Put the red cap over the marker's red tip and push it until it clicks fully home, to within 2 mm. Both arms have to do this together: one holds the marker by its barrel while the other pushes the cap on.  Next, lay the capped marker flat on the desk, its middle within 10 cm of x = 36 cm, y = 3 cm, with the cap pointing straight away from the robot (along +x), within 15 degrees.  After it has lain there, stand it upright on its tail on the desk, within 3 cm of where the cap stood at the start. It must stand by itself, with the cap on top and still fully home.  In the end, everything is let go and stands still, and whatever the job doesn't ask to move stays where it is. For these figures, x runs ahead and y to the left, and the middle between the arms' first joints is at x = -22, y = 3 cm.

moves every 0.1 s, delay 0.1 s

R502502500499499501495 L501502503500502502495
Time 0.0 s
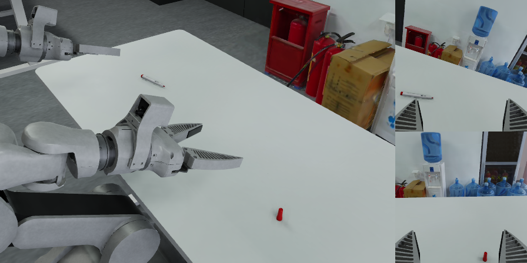C536 R511620405576537553557501418119e367579329 L437619511577536553563469429119e311580406

R504504500497498502495 L502504506501504503494
R507507501495495503490 L507506511502509506490e491530543
R510509502493492504494 L510510516503513509494e491540563
R512511503492491505491 L513511519504516511491
R513510504491491505494 L514510520504516510494
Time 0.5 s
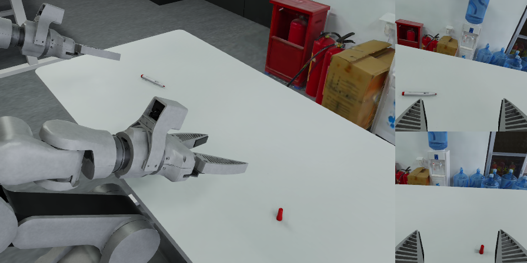C536 R514625403570547554563497422106e377590327 L437624516578544544557478421106e309590422

R514509505491491504490e567545490 L514510521504516511491
R514508505491491504494e572537488 L513511521504516511494
R514510503491491504491 L512510522504516511491e497492587
R515511502491491504494 L510511522504516512494e496477585
R515511502490491505490 L507513525505516513491
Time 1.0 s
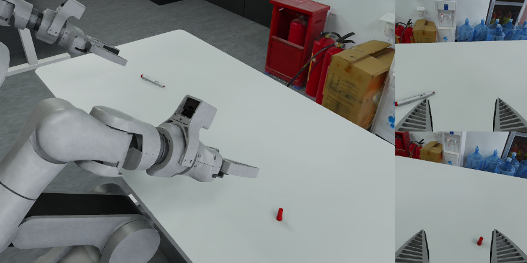C536 R520632404556562555574492433091e409608322 L442631526578557525536491407090e311597461

R515511501490491505493 L508513524504516513494
R518511497489492504490 L508513524504516512491
R519513495488491504494e576462466 L508512525505516512494
R520513494487491504491e569461477 L508512525505515512490e518446557
R519511496488491504494 L508511526505515512494e524444552
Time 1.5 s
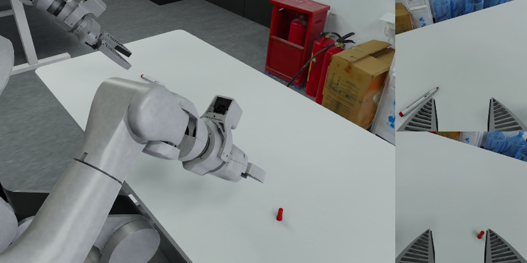C536 R525639404541576551584490447075e443600309 L446639537569572508510502400074e315579494

R517511498489491504490 L507512525504516513491
R515512498490491505494 L507510527505516512494
R516511498490492505491e545451495 L508506531506515511490
R519509498490492504494e544446498 L510504531506515511494
R519511497489491503490 L513498535506515510491e545490526
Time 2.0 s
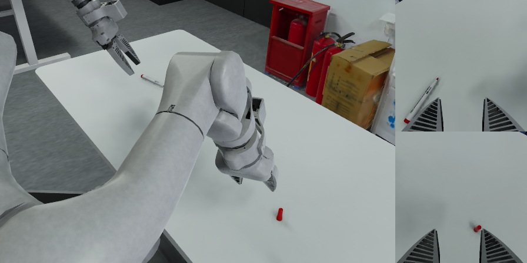C536 R532647403525587542592491462059e468582307 L447651545550586494481505402058e332556515

R517510498490491504494 L517491540507516509494e545510523
R520506500491492503490 L523493536506517509491e551515522
R524502500491492502494 L527493532505517509494e556509521
R531495506492491501491e531516534 L528491530504516507491e555502517
R533492509492491501494e530520538 L526491525504513505494
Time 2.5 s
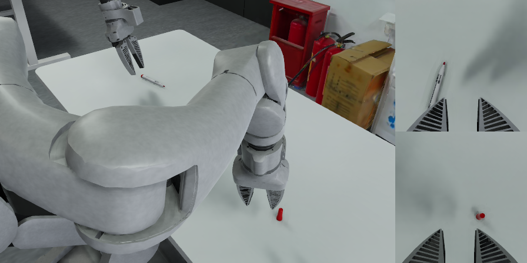C536 R534658399511595528597496477043e483566312 L449658558528596490454504411043e354556525

R527490514494492502500e527515535 L517494518503510504500
R524487516496494501500e523507530 L512499511501508504500
R522485516499496499500 L509499513502507504500
R513494508498497500500 L511495512502506503500
R508498505498497501500 L510495508501505502500
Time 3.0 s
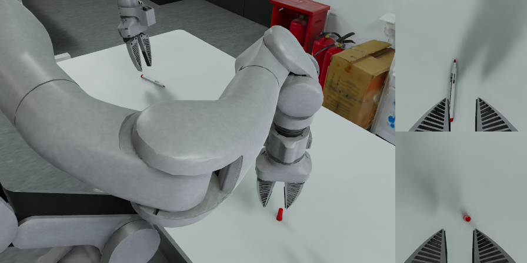C536 R542658400504598518599498488038e492572323 L453659566516598490440502420038e371553528

R507498505 L508496507501504501500
R506498504500499500500 L506497504
R504501501498498501500 L504500503500503501500
R504501502 L502502503500503503500e517490500
R506499504499498500500 L505500503500503502500e518489500
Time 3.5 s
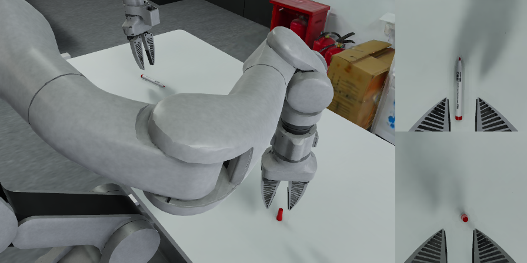C536 R544659400502599515600500491038e495572327 L454660569512599490436500423038e378550529

R504501502 L508495506501503500500
R503498503 L506496504
R502499501 L502499501
hold
hold
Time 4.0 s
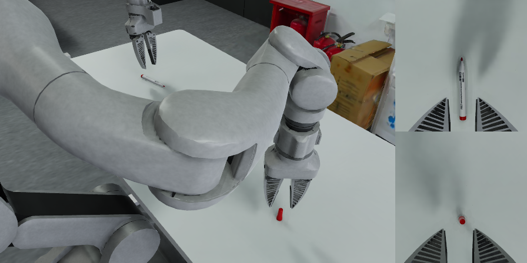C536 R545659401501599514600500492038e496572329 L456659570511599491434500425038e383548528

R502509504497500500500 L502509497501500502500
R504518508494500500500 L505518494503499503500
R504518512495500501500 L507522493503499502500
R505515511 L504521494
R504513508499500500500 L503518496501500502500e514499498
R502513505498499500500 L502515497e515496498
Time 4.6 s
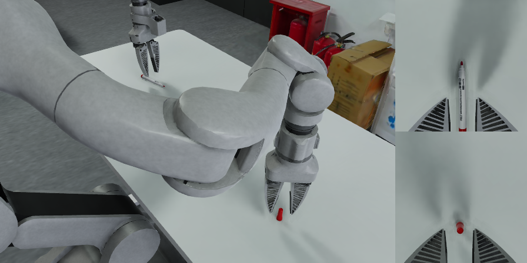C536 R546667403500600507600500492038e498576337 L457668567507600494434500425038e386550528

R502510504e504498509 L508504501
R502505504e504496505 L505503501
R504502504 L502505499
R501505502 L501506498
R498507502 L501507498e507497499
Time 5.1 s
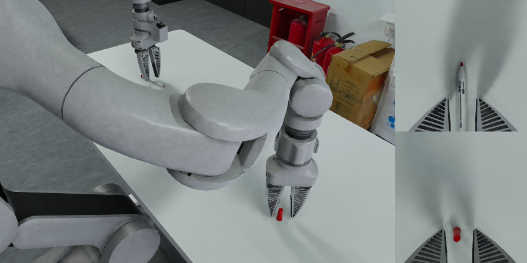C536 R548671404501600506600500493038e499576340 L458671568506600495434500425038e390550527

R498507501 L501507498e508496498
R498507501 L506501502
R498506501 L504502500
R498503502 L502502499
R498501502 L501502499
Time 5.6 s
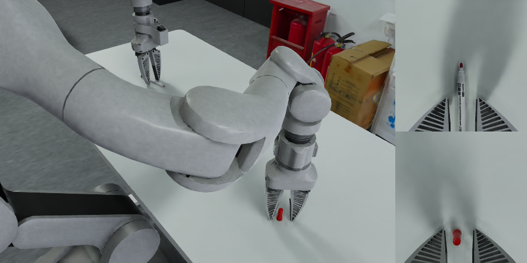C536 R547674404500600505600500493038e499577340 L459674567506600495434500425038e392549527

R498501501 L501502499
L500502498
L500501498
hold
hold
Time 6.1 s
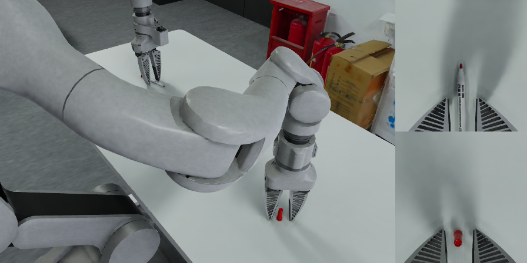C536 R547674404500600506600500493038e499578340 L459674567507600495434500425038e392549526

hold
R500500500499500500462 L500501500500500500462
R500500500499500500462 L500501500500500501462
R501499500500501499481 L499500499500500501482
R502500499500501499486 L500500500500500500490
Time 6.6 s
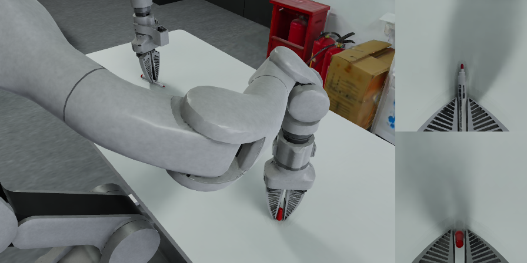C536 R547674405500600506600500493015e499578341 L459674567506600495434500425011e393549526

R499501498499500500486 L500500500500500500490
R499501499499500501486 L500500501500500500490
R501493501 L499494501
R502487501 L500489501
R498479505502498500490 L503480495499500499490
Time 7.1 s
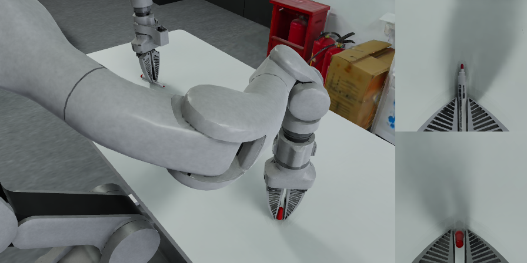C536 R547673405500600505600501493015e499577340 L459674566506600494434500425011e392549527

R495474511504496500490 L506475490498500497490
R489476520507494501490 L511478480497501495490
R483481527509492502490 L513485472495501493490e482488504
R483489522507492502490 L512491476496501494490e487490503
R483492521507492502490 L513489480497501494490
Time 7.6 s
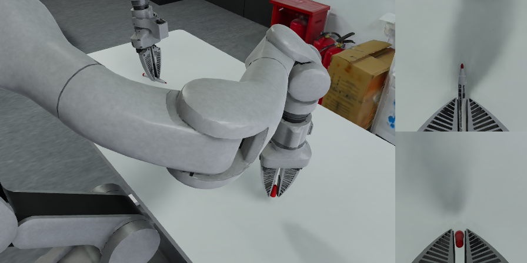C536 R542662414497599516600502503015e499573337 L463666555513598487433500426011e384545529

R481490526509491503490e499494493 L515491472495502493490
R482491525509492502490e499495493 L513493472495502493490
R486488526509492501490 L513495472495502493490
R482489528509491502490 L515494469494502492490
R481491525508491502490 L513494471495501493490
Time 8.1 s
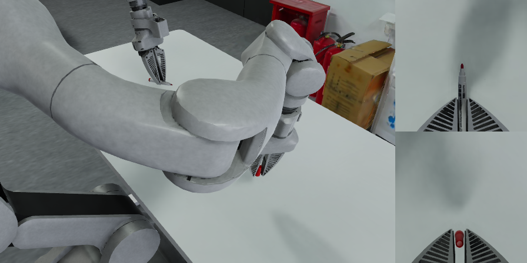C536 R534657426492595529599504517015e499572335 L469663542523595479431501428011e379544529

R480490525508491503490 L513494471495501493490
R479489527509491503490 L514494469494502493490
R481490526509492503490 L513495471495502493490
R480491527509491502490 L514494470495502493490
R480490529509490502490 L514493468494502492490
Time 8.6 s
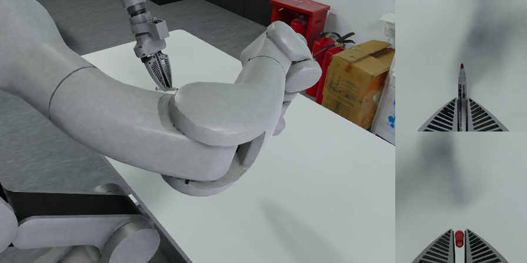C536 R525652439483590541595503532015e498573334 L476660527534589469429502430011e374546529

R481490527509491503490 L513494471495502493490
R480489527509492503490 L513494471495502493490
R479489528509491503490 L516493467494502493490
R480490527509491503490 L514494470495502493490
R480490527509491503490 L514494469495502493490e495511499
